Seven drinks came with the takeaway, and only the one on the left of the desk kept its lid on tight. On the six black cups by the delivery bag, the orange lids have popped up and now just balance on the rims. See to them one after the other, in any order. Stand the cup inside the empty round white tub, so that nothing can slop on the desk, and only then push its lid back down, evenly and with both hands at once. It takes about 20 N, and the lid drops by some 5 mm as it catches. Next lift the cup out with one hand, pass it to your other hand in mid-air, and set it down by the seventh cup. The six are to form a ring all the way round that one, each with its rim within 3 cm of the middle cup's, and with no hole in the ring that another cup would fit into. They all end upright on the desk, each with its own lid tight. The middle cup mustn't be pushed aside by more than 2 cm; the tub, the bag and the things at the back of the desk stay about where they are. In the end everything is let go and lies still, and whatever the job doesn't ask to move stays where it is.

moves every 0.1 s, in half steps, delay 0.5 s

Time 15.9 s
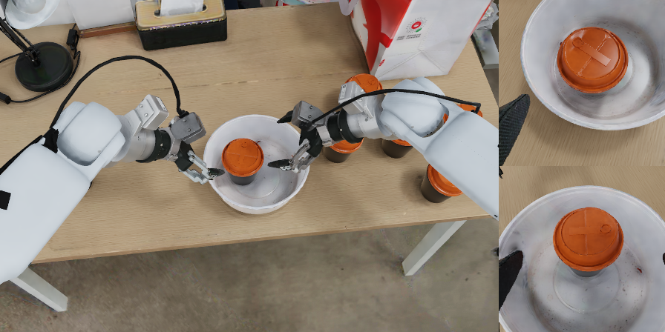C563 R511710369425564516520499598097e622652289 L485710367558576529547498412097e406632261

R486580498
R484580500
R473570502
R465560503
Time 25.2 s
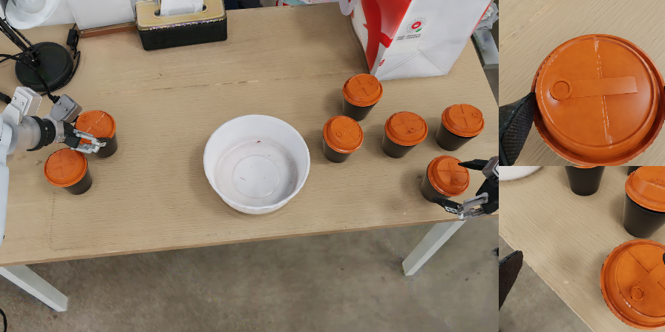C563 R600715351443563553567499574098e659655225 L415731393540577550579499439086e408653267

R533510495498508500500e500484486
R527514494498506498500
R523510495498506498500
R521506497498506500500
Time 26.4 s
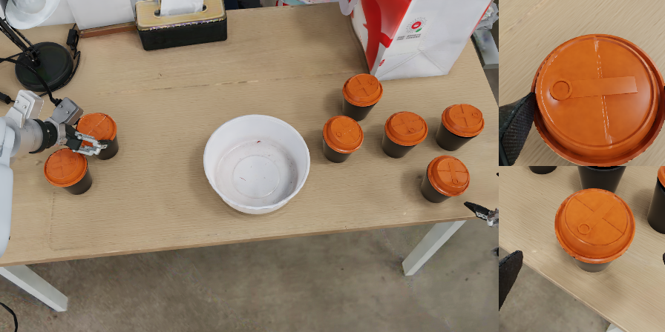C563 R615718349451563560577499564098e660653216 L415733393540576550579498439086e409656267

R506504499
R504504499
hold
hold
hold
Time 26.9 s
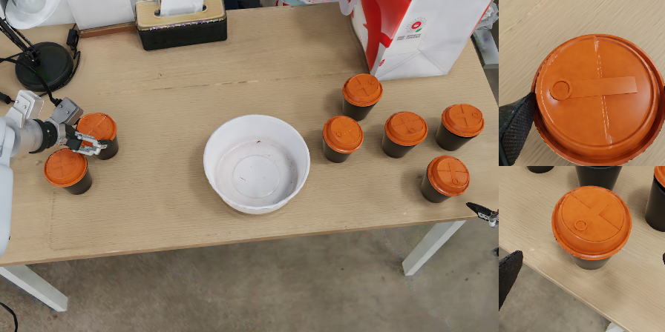C563 R616718349451563561578499563098e660653216 L415733393540576550579498439086e409656267

hold
R497512504500502500495 L500500500500498500514
R493522509500502500495 L500500500500498500513
R484544516498500500494 L500498500500500500510
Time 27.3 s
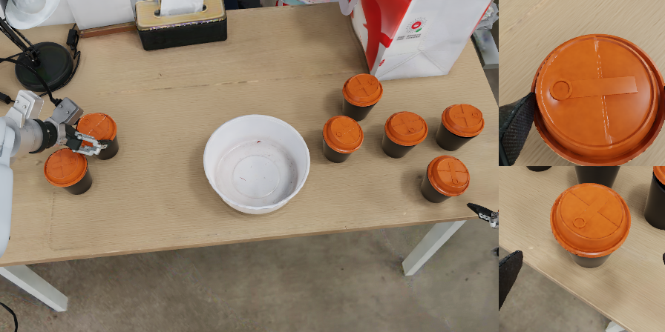C563 R617718348452563561578499563098e660652216 L415733393540576550579498439086e409656267

R478556523498498500494 L493494503
R476564523498498500494 L496494501
R478564523498500500495 L498494498
R476560525 L493488495
R474556528 L489480492
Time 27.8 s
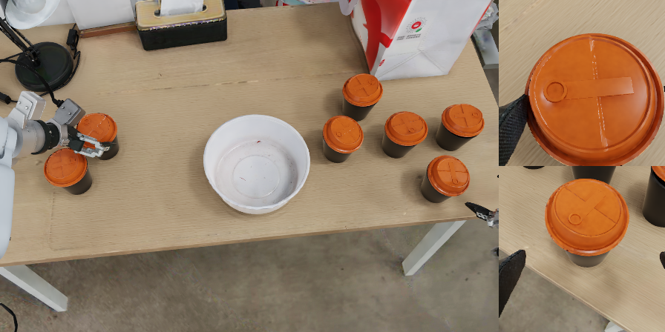C563 R616722350453563562579499562093e660653218 L416733393541577550579498439096e409656267

R471544530 L487476490
R471538530 L487474490
R476526525 L487474490
R481520517 L487474490
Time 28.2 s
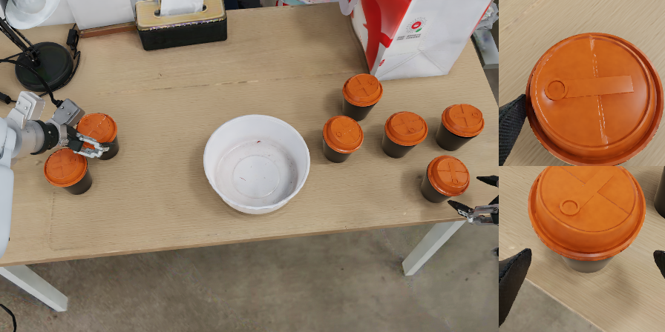C563 R613733355453564561579499562087e659655226 L416733392541577550579498439097e408655267

R491510509500500500495 L487472490
R496504501500500500495 L488470488
R498502498500500500494 L490462486
R498500498500498500494 L488454486
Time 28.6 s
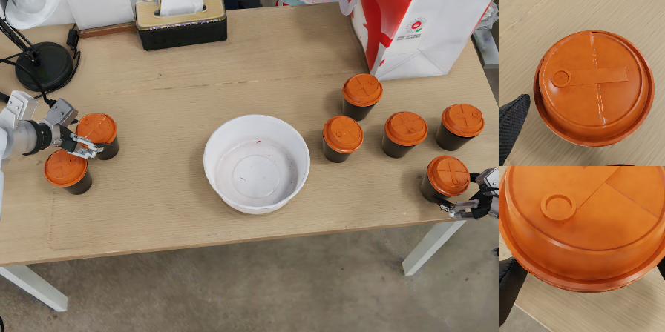C563 R608741361453564561579499562086e658657234 L414730390541577550579498439097e405653264

R498500498500498500494 L488448488
R500500498500500500494 L486446486
R500492498500500500494 L488448486
R500486500500500500494 L486448486
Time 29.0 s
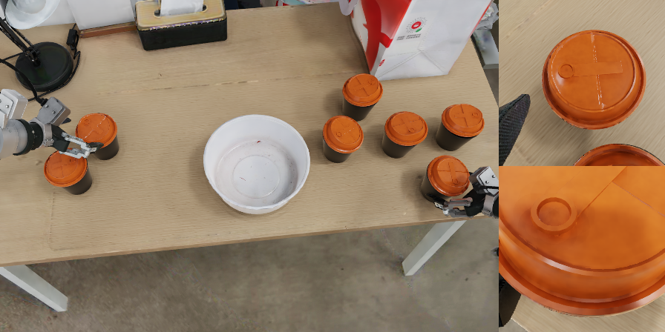C563 R607743362453564561579499562081e658658236 L411724387540577550579498439097e402649260

R498468502502500500494 L490454488
R497452504502500500494 L489458490
R497452506502500500494 L493472493
R497462506504500501494 L494482497
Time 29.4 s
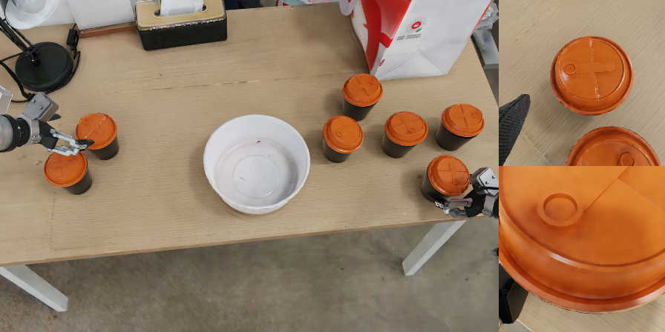C563 R607744362453564560578499562074e658658236 L409715384540577550579498439097e400645257

R495472503502498502494 L499488496
R498476502500498500495 L498488498
R499476506502500500495 L496488497
R497480506502500500507 L496492497
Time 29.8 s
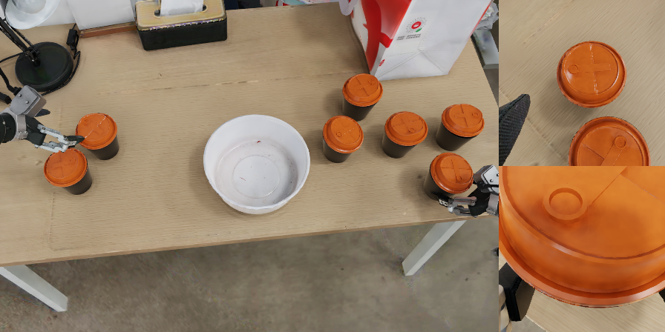C563 R608739361453565560579499562069e658657234 L407708382540577550579498439097e398642254

R497482504 L496492497
R495478503 L498492498
R497482504 L498492500
R497488504 L498494500
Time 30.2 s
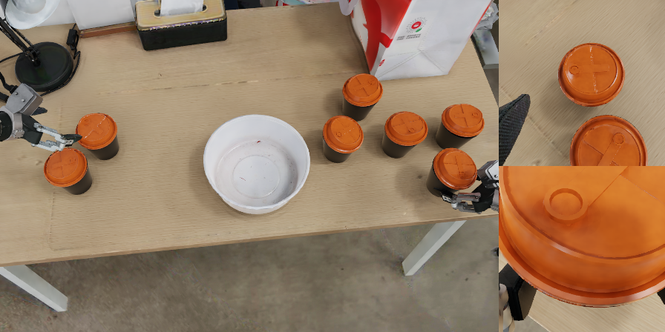C563 R607734361453564560579499562067e658657233 L407706382541577550579498439097e398641253

R498492502 L498496500
R498492502 L500496500
R497492504 L500496500
R498494502
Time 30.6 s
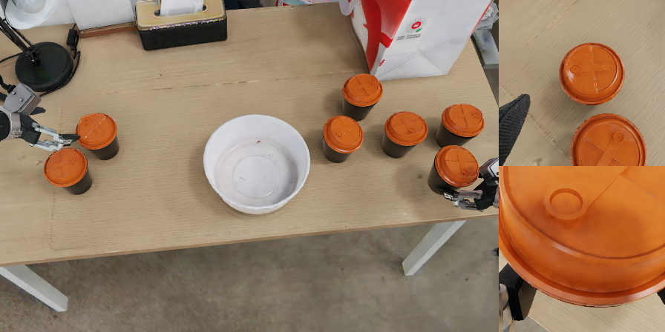C563 R607732361453565560579499562067e659656232 L407705382541577550579498439097e398640253

hold
hold
hold
hold
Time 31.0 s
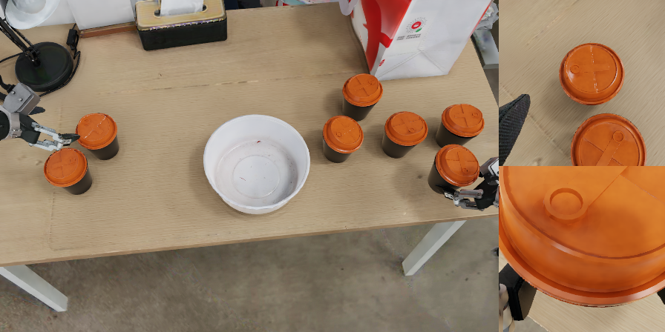C563 R607731362453564561579499562067e659656232 L407705381541576550579498439097e398640253

R494492501500498500490 L508500497502502500460
R486486502 L519500495502504500460
R469466506502494500490 L527502492500504500460
R453452505502490500490 L531500492500506500460
R465464505502492502490 L521498495500504498460
R463464507502492502490 L517498496500504498460
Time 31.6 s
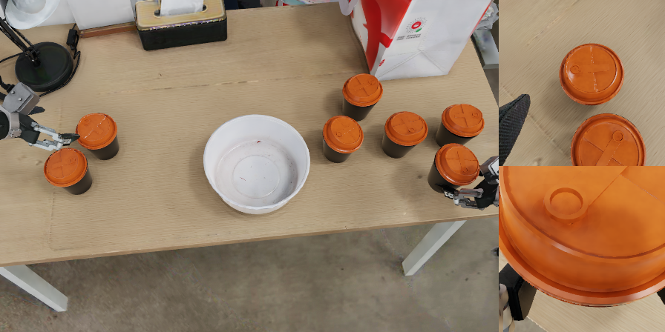C563 R607731362453564560578499562067e659656232 L407705381541576550579498439092e398640253

R457458506500490500490 L521500495500504500471
R452452507502490500490 L525500496502504500487
R449458507502490500490 L527500494502504500500
R443464506500490500490 L530500490500506498500e501486496
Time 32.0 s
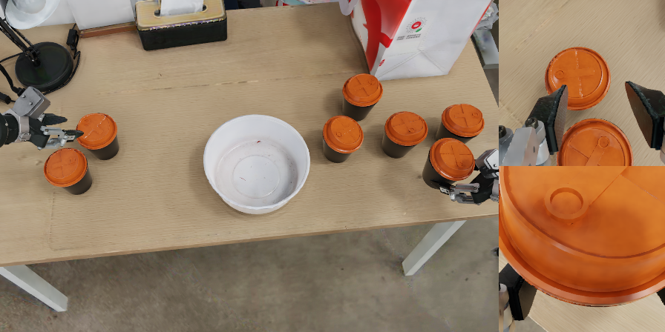C563 R600724362450564558575499566067e658657234 L412706380542577549577498436028e396640251

R434466509502488500490 L534498491500508498500e502486498
R430470508502488500490 L529502492500506502500
R428482506500488500490 L533502493500506502500
R426488507500488502490 L534502491500506500500
